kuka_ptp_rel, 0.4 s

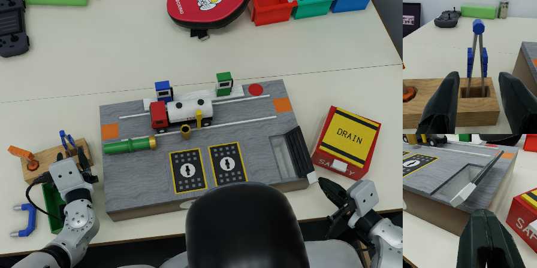R joints 35 -20 -32 -18 26 3 60, 193 -238 93, 86 46 -20, 48 -88 0, 0. L joints -18 76 -68 -5 -70 -41 38, 331 287 97, 97 20 -14, 21 -98 1, 35. Camera -55 55 849, 46 -7 -88, -14 -99 0

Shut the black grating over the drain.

R: PTP_REL {A1 3.18, A2 1.06, A3 0.89, A4 -10.42, A5 0.47, A6 5.79, A7 -4.25}
L: PTP_REL {A1 0.03, A2 0.10, A3 0.06, A4 0.06, A5 -0.18, A6 -0.05, A7 -0.37}
L: GRIP(36.1)
